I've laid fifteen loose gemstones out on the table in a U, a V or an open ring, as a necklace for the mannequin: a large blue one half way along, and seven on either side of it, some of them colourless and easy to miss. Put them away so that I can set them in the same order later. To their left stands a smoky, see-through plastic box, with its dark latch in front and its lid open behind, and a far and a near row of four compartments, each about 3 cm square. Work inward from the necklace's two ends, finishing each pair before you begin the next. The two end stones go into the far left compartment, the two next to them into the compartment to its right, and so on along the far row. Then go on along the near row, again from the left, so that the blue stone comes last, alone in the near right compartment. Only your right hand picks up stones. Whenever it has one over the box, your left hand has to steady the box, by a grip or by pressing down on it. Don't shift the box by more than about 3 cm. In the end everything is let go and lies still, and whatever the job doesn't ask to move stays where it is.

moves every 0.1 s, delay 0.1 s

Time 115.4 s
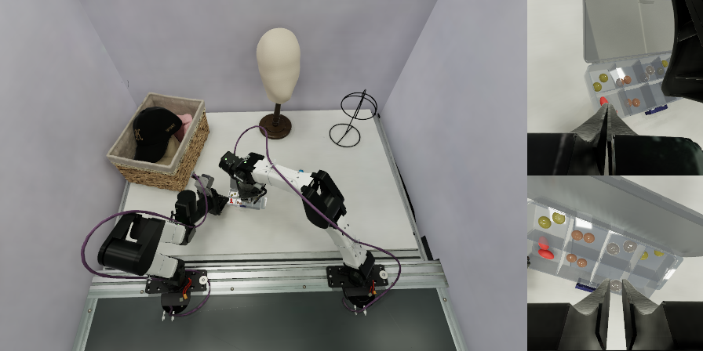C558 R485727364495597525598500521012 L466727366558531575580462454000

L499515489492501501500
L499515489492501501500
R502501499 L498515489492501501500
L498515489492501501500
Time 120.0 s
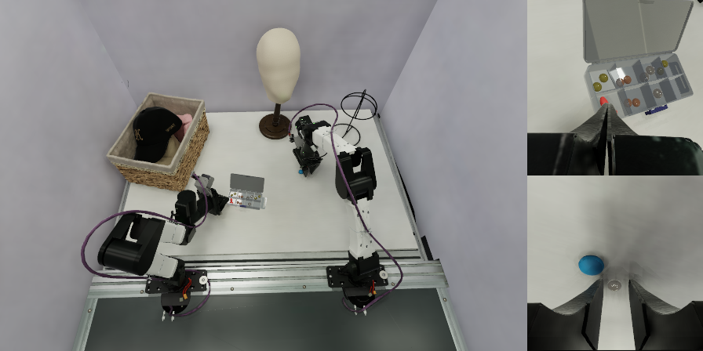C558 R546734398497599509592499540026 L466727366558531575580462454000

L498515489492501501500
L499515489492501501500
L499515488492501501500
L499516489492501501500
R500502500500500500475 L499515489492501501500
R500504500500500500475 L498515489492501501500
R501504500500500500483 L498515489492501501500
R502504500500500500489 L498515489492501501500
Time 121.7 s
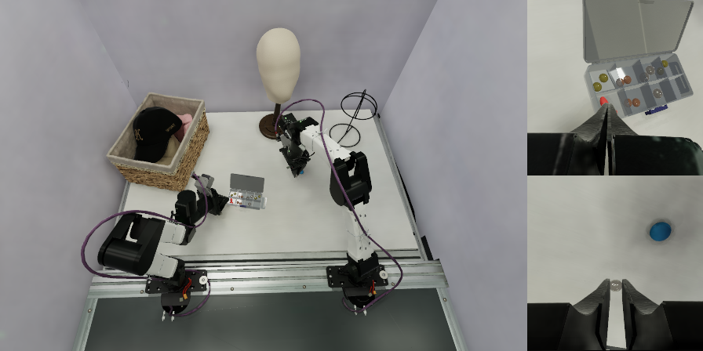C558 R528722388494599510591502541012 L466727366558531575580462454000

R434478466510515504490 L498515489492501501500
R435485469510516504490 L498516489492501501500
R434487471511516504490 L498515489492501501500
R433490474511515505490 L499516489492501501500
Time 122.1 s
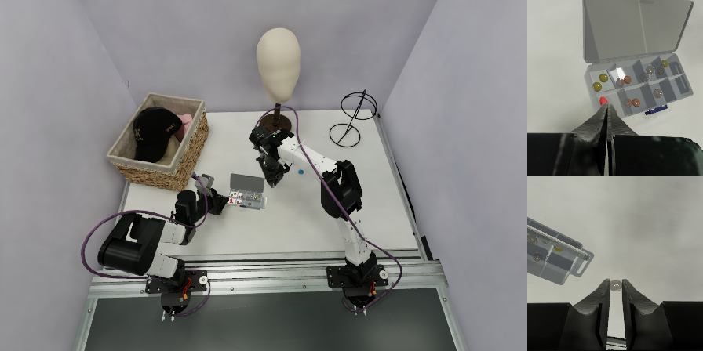C558 R505719374492599515593502536012 L466727366558531575580462454000

R433493477511515505490 L499515489492501501500
R446501489511514505490 L499515489492501501500
R460510498510514505490 L498516489492501501500
R481508507508512503490 L498516489492501501500
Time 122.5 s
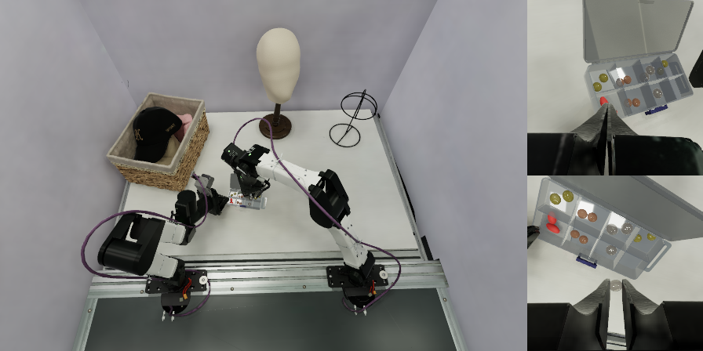C558 R485720362490597521595503530012 L466727366558531575580462454000

R493502513507510502490 L498515489492501501500
R500499514505507501490 L499515489492501501500
R502498512505505500490 L499515489492501501500
R502498511504504500490 L499515488492501501500
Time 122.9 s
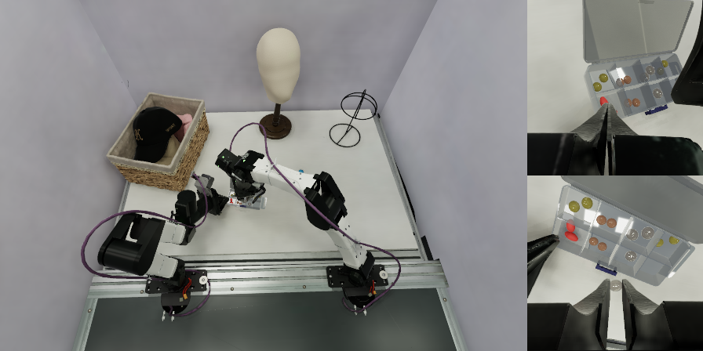C558 R481721362489596524597505525012 L466727366558531575580462454000

R503498511504504499490 L498516489492501501500
R504505509502503498490 L498515489492501501500
R504512506500502497490 L498515489492501501500
R503517504499501496490 L499515489492501501500
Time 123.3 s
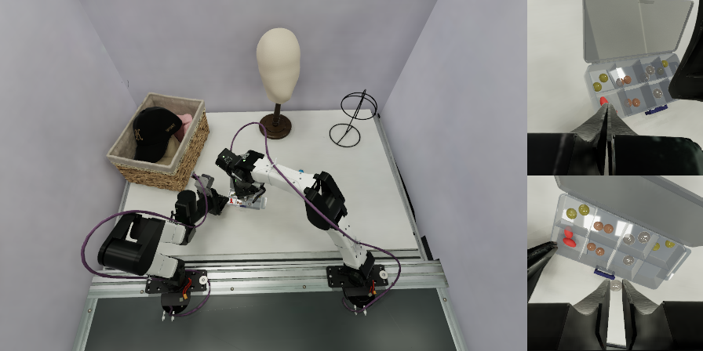C558 R482722363490596527597503523012 L466727366558531575580462454000

R502518501498501496490 L499516488492501501500
R501511500 L499516489492501501500
R500503501 L498515489492501501500
R499497501 L498515489492501501500
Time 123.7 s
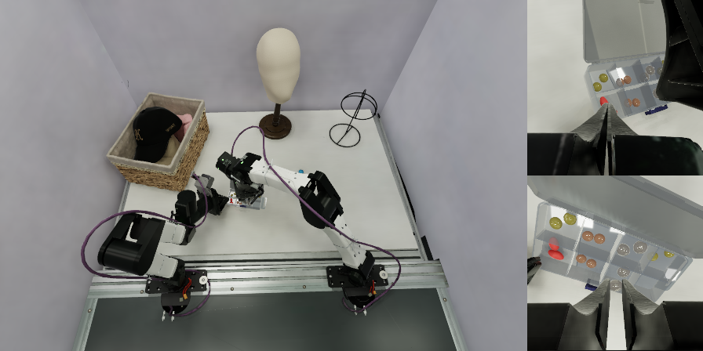C558 R483728364495597524598500522012 L466727366558531575580462454000

R499496501 L498515489492501501500
R499496501 L499515489492501501500
R499496501 L499515489492501501500
R499496501 L499515489492501501500
R499496501 L498516489492501501500
R499496501 L498515489492501501500
R499496501 L498516489492501501500
R499496501 L499515489492501501500
R499496501 L499515489492501501500
R499497500 L499515489492501501500
L498515489492501501500
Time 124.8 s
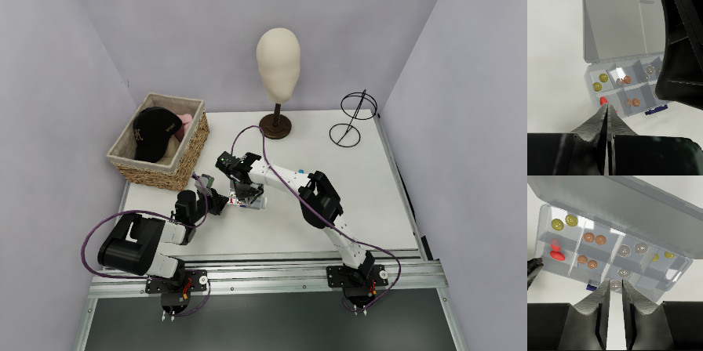C558 R482727364494597525598500521012 L466727366558531575580462454000

L498515489492501501500
L498515489492501501500
L499516489492501501500
L499515488492501501500
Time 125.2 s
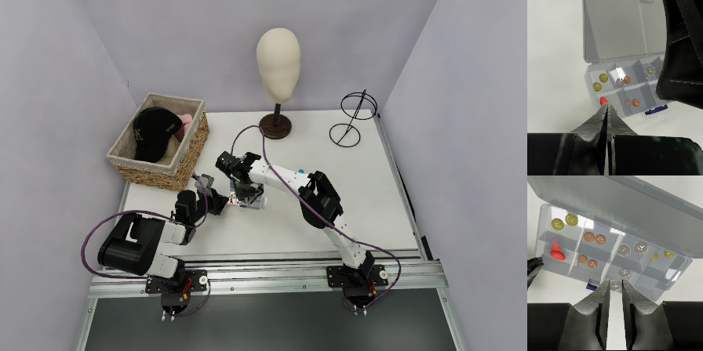C558 R483727364495597525598500521012 L466727366558531575580462454000

L499515489492501501500
R500502500500500500514 L498515489492501501500
R500505500500500500507 L498515489492501501500
R500491500500500500506 L498515489492501501500
R500478500 L499516489492501501500
R512465501500498500500 L499515489492501501500
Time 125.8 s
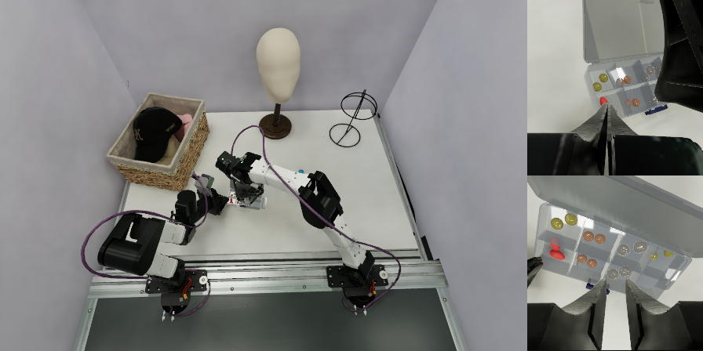C558 R483726364495597525598500521019 L466727366558531575580462454000

R525460502499497500500 L499515489492501501500
R554472504497496498515 L498515489492501501500
R574477508496495498515 L498515489492501501500
R583486518495493498512 L498515489492501501500
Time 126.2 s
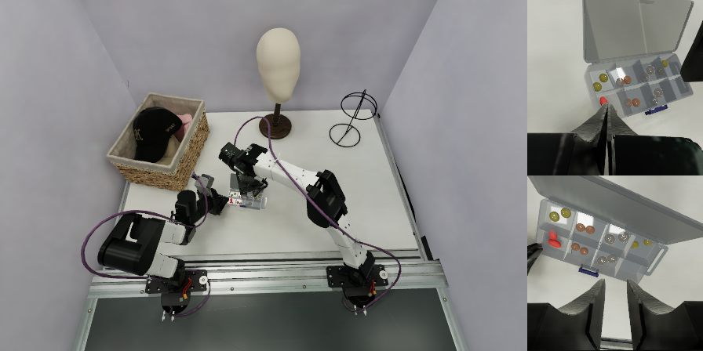C558 R490718366495597525598499522028 L466727366558531575580462454000

R577492530496491500500 L499516489492501501500
R565498543496488501500 L499515489492501501500
R559504547495486501500 L499515489492501501500
R554507550495485501500 L498515489492501501500
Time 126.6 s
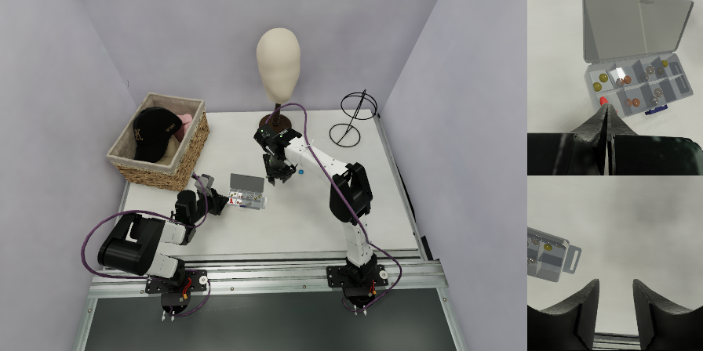C558 R516713377498598521598497522034 L466727366558531575580462454000

R550510554495484500500 L498515489492501501500
R544526550494484500500 L498515489492501501500
R540539544492485499500 L499515489492501501500
R526547525492486500500 L499516488492501501500
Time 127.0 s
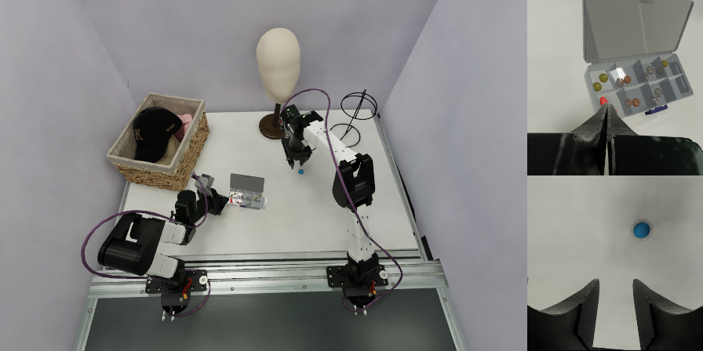C558 R533715396497598520596497529034 L466727366558531575580462454000

R512547513493487501500 L499515489492501501500
R500532502495490502500 L498515489492501501500
R492519499498492503500 L498515489492501501500
R492514497498494503500 L498515489492501501500
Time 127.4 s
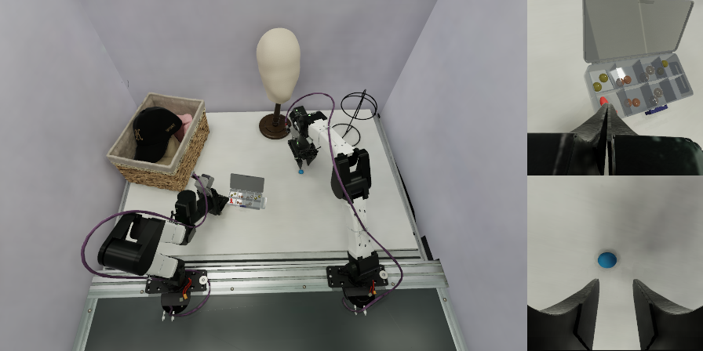C558 R541725402498599515593496535034 L466727366558531575580462454000

R492513496498495503500 L499515489492501501500
R493513494497496503500 L499515489492501501500
R493513494497496503500 L499515489492501501500
R494517495497497502500 L498515489492501501500
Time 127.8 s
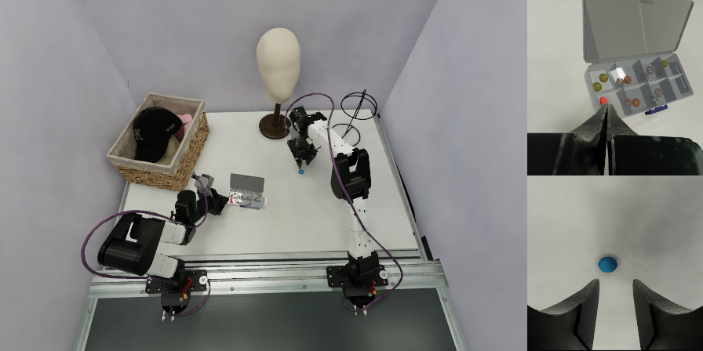C558 R540726402497599515593497538034 L466727366558531575580462454000

R494519497498498502500 L498515489492501501500
R496519499 L498515489492501501500
R498518500 L499516488492501501500
R499514501 L499515489492501501500
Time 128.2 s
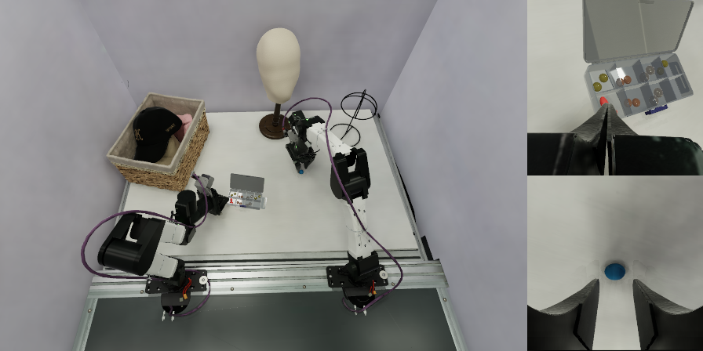C558 R539731401495599513592500540034 L466727366558531575580462454000

R499510501 L499515489492501501500
R500507501 L498515489492501501500
R500506500 L498515489492501501500
R500505499 L498515489492501501500
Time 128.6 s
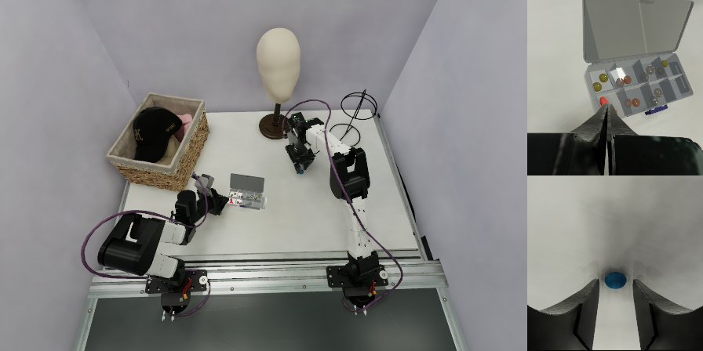C558 R539733402495599513592500540034 L466727366558531575580462454000

R501505499 L499515489492501501500
R501505498 L499515489492501501500
R501504498 L499515489492501501500
R501504498 L498515489492501501500
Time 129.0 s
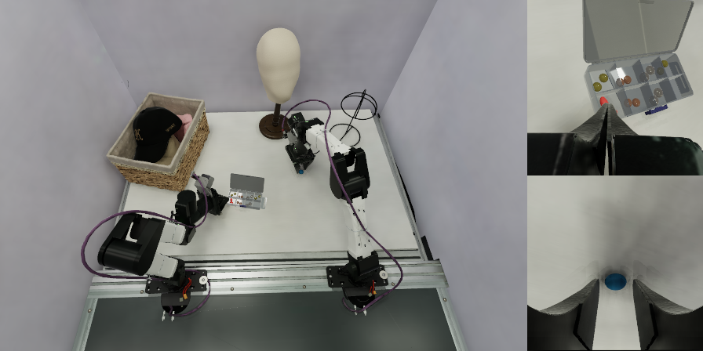C558 R538733402494599513592500540034 L466727366558531575580462454000

R501503499 L498516489492501501500
L498515489492501501500
L499515489492501501500
L499515489492501501500
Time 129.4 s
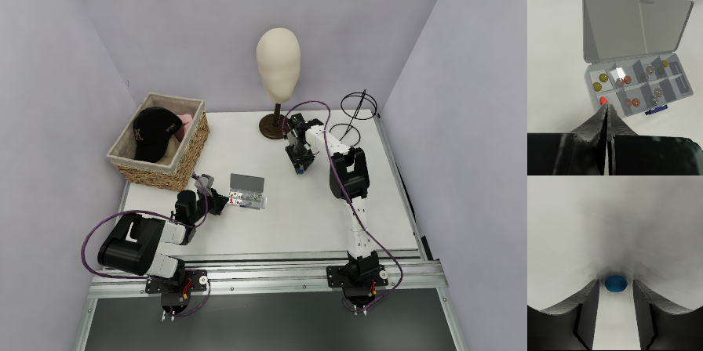C558 R539734401495599512592500540034 L466727366558531575580462454000

L499515488492501501500
L498515489492501501500
R500502500500500500467 L498515489492501501500
R500504500500500500467 L498516489492501501500
R500504500500500499477 L499515489492501501500
R501504500500500499482 L499515489492501501500
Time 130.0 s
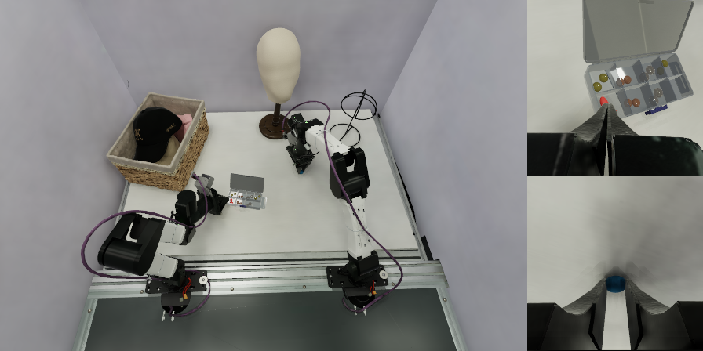C558 R538734401494599512592500540019 L466727366558531575580462454000

R501489500500500499482 L499515489492501501500
R501475500500500499482 L498515489492501501500
R494459494501500500490 L498515489492501501500
R486444490503500501490 L498515489492501501500
R467444474505499502490 L499515489492501501500
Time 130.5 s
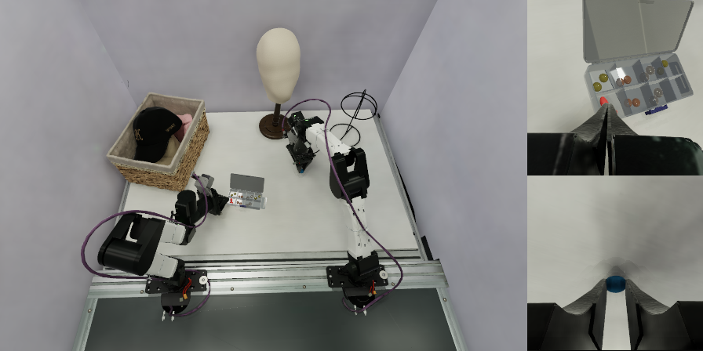C558 R538731401495599511592500540019 L466727366558531575580462454000

R450443459506499503490 L499515489492501501500
R436448450509500504490 L499515489492501501500
R432458444510501505490 L498515489492501501500
R435474446509503505490 L498515489492501501500
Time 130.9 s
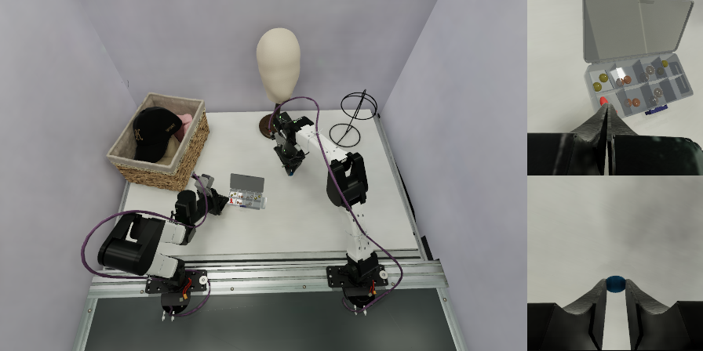C558 R523720388492599513589502546019 L466727366558531575580462454000

R437484452510505505490 L498516489492501501500
R438491458511506506490 L499515489492501501500
R438494461512507506490 L499516488492501501500
R451498473511507507490 L499515489492501501500
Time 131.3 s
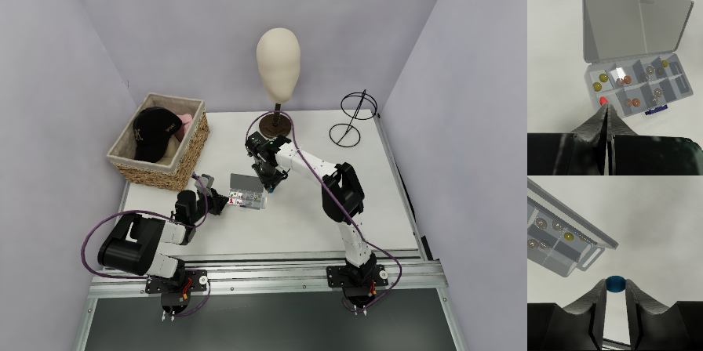C558 R503721369490598515587502549019 L466727366558531575580462454000

R463501485511507507490 L498515489492501501500
R480497500510507506490 L498515489492501501500
R492491510509508505490 L498515489492501501500
R495484513508506505490 L499515489492501501500
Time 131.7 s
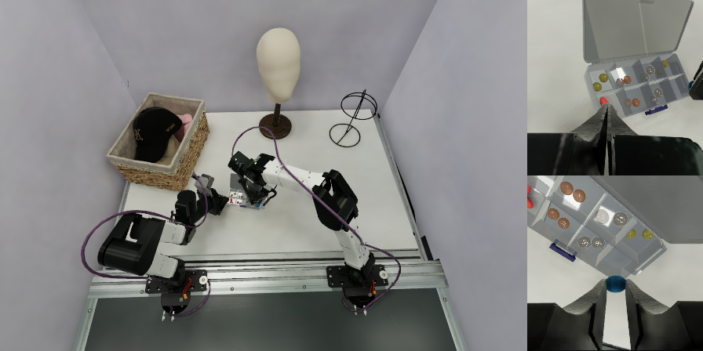C558 R492726360488597519587502549019 L466727366558531575580462454000

R496483512507505505490 L499515489492501501500
R498484509506504504490 L499516489492501501500
R499484508506504503490 L498515489492501501500
R500491507504503501490 L498515489492501501500
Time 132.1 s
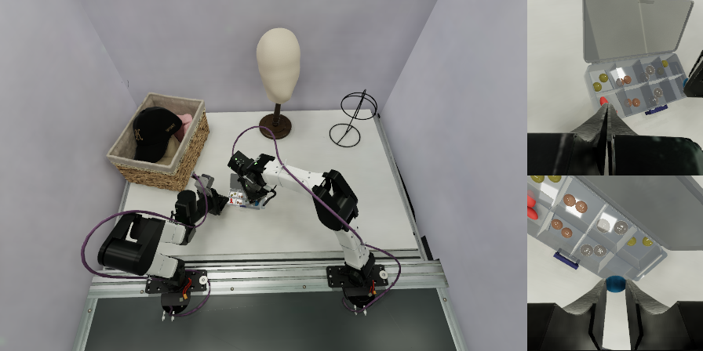C558 R491725361486597521588502547019 L466727366558531575580462454000

R501499505502502499490 L498515489492501501500
R501508502 L499515489492501501500
R502514501498501497490 L499515489492501501500
R502514500498500497490 L499515488492501501500
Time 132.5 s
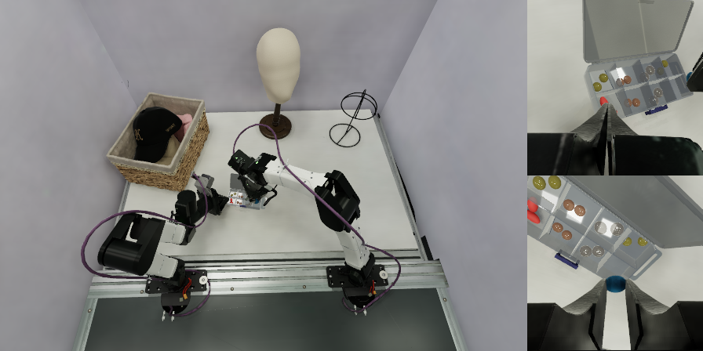C558 R491724362486596525589501545019 L466727366558531575580462454000

R502513500498500497490 L498515489492501501500
R502513500498500497490 L498515489492501501500
R502513500498500497490 L498515489492501501500
R502513500498500497490 L499515489492501501500
R502513500498500497490 L499515489492501501500
R502512499498500497490 L499516489492501501500
R501510500 L498515489492501501500
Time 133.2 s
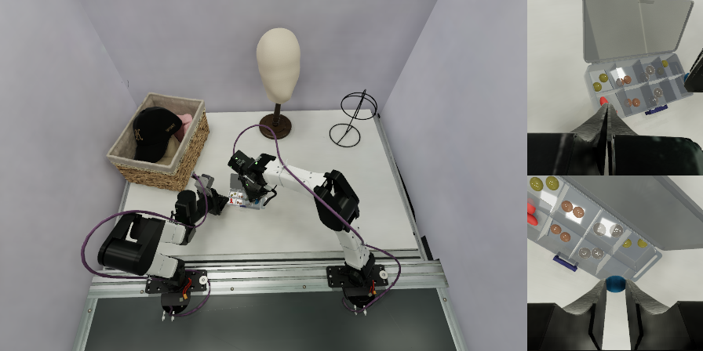C558 R491725362487596524590501545019 L466727366558531575580462454000

R501504500 L498515489492501501500
L498515489492501501500
R500497501 L499515489492501501500
R500497501 L499515489492501501500
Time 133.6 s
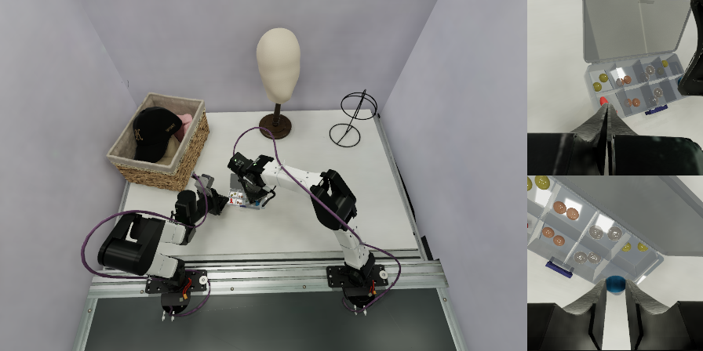C558 R492728362489597523590500545019 L466727366558531575580462454000

R499497501 L499515489492501501500
R499497501 L498515489492501501500
R499497501 L498515489492501501500
R499497501 L498515489492501501500
R499497500 L499515489492501501500
R499497500 L499515489492501501500
R499497500 L499515489492501501500
R499497501 L498515489492501501500
R499499500500500501514 L498515489492501501500
R500501500500500500507 L498515489492501501500
R500489500500500500506 L499515489492501501500
R500475499 L499516488492501501500
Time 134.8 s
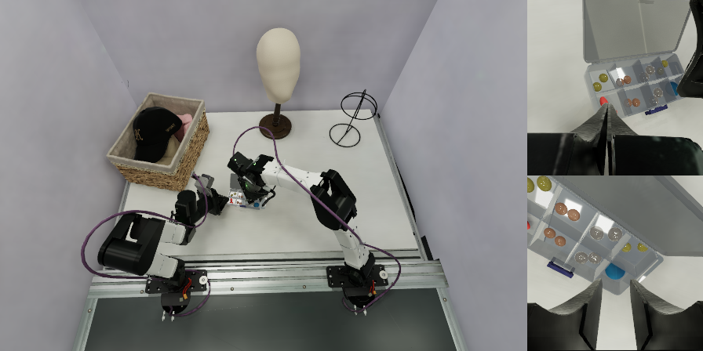C558 R492727362489597523590500545027 L466727366558531575580462454000

R506462497 L499515489492501501500
R512454494 L498515489492501501500
R534457485499500499533 L500500498499501499500
R551456479499500499533 L503483506507501498500
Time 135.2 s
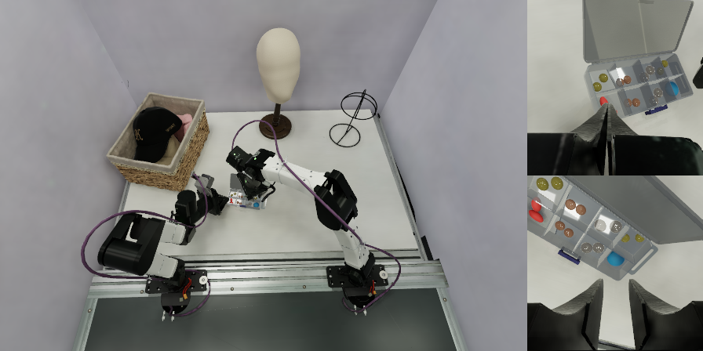C558 R492719362489597523590500544029 L466727366558531575580462454000

R557465476500500500525 L505470508512502496500
R557478474 L507458510517502495500
R542494479498497499500 L506446511521502493500
R529504483497497498500 L508434511525503492500
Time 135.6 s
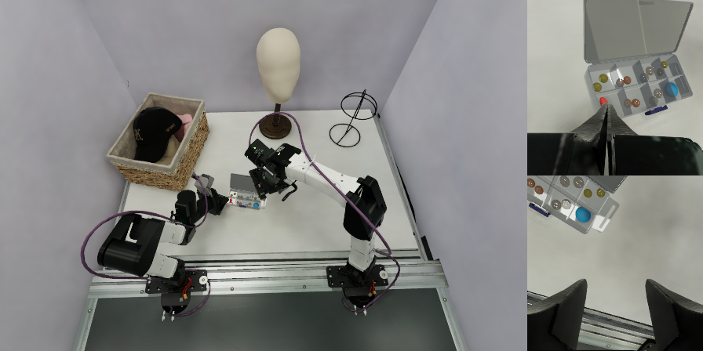C558 R507706358488596526591500542058 L466727366557531576581464454000

R516508488497497498500 L510430509526504491540
R508508491497497499500 L510430508526505491540
R504505493498497500500 L509439506523505492540
R503503494499497501500 L509446505521505492540
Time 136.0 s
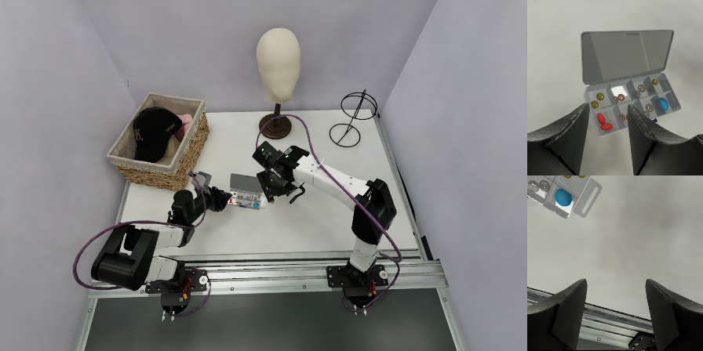C558 R512707356490596525591499542058 L466719368557521579580467451039

R503503494499497501500 L509451505519505493536
R503503494 L509453504518505493523
R501502495 L509454504517505493500
R499500498 L509454504517505493500
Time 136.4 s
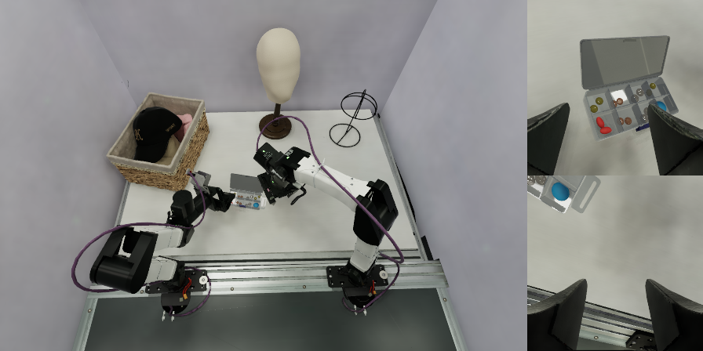C558 R514708354490597524590498544058 L466717368557519580580468450077

R498500500 L509455504517505493500
L509456504517505493500
L509458504516505493500
L508464504514504494500
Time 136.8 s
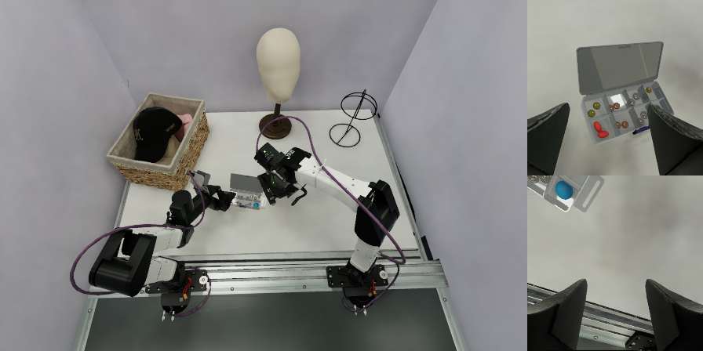C558 R513708354488597524589500545058 L467714368559515579579469447077

L506472503511502495500
L504480504508501497500
L501485504505500498500
L500491503503500499500
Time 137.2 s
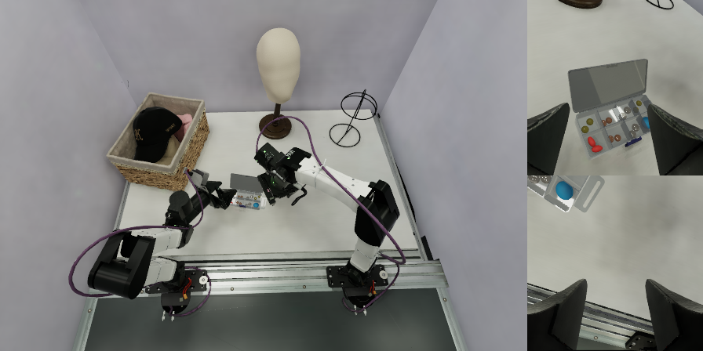C558 R513708354488596524589500545058 L468707368562506578576471442077

L500494503
L500497502
L500500502
L499502501
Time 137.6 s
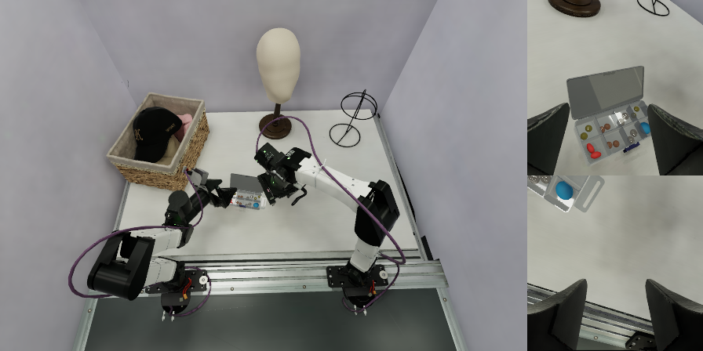C558 R513708354488596524589500545058 L469705369562503578575471441077

L499502501
L499502501
L499502501
L499503500
L500503500
L500503500
L499503500
L499503500
L499503500
L500503500
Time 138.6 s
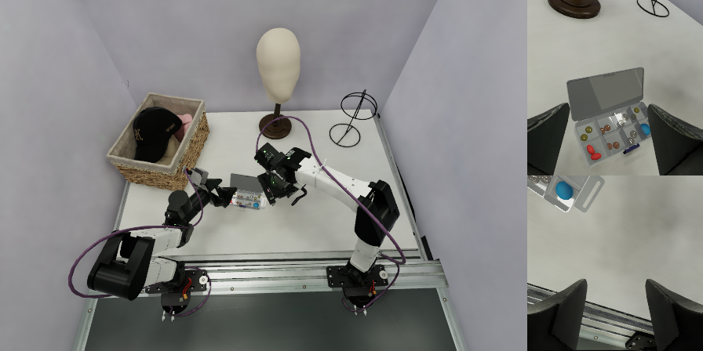C558 R513708354488596524589500545058 L469705369562503578575472441077

L500503500
hold
hold
hold
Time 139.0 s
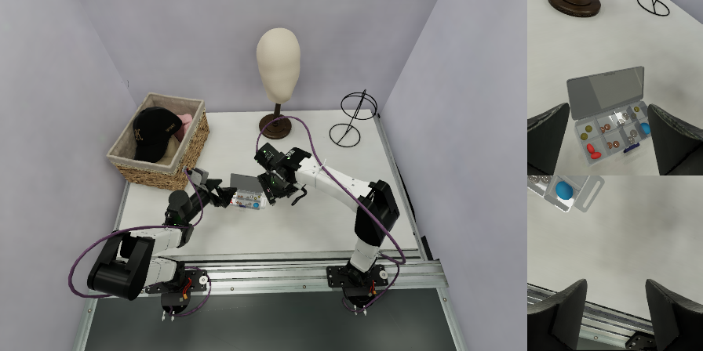C558 R513708354488596524589500545058 L469705369562503578576471441077

hold
hold
hold
hold
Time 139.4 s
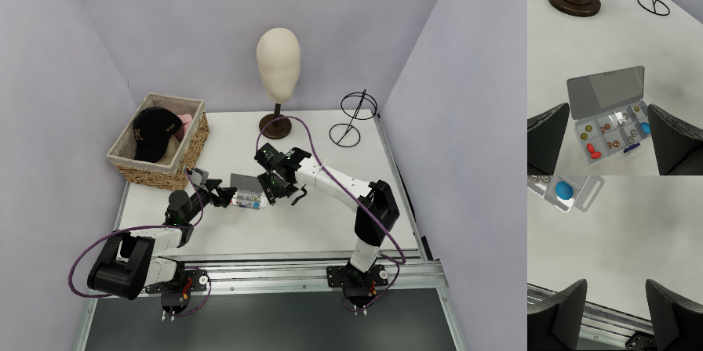C558 R513708354488596524589500545058 L469705369562503578576471441077

done
